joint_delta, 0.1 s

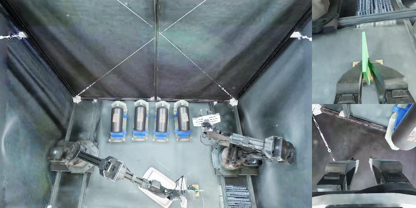R joints -21 -27 47 -60 66 -99, 253 -293 229, 82 -7 -57, -10 96 -27, 20. L joints -20 57 -38 62 26 -66, -186 -245 67, 9 -87 -49, -99 -4 -11, 3. Camera -227 -1 1260, 45 0 -89, 2 -100 1

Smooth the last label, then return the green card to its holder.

L500501501498499502497
